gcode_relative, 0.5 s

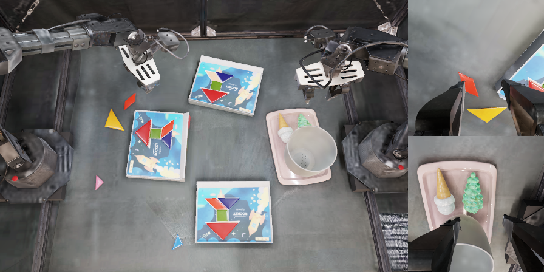R 127 -281 143, -2 -2 -100, 9 -100 2, 45. L 214 174 83, -2 -3 -100, -85 -53 3, 41. Camera -279 25 918, 37 -1 -93, -3 -100 0

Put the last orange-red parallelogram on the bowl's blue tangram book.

T1 G91 G1 X0.0 Y0.0 Z0.0 A0.0 B0.0 C0.0 S45.4
T2 G91 G1 X-7.9 Y37.2 Z-23.4 A1.2 B-0.8 C10.2 S41.4
